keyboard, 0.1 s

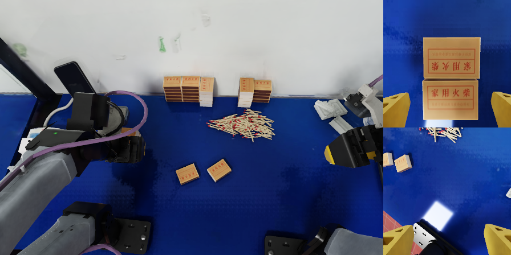R 265 468 175, -48 87 12, 86 44 27, 64. L -220 570 243, 2 92 39, 100 1 -9, 75. Camera 619, -6 89 46, 100 7 0

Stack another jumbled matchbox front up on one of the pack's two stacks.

R> d1 L> d1 r6 s3 k1
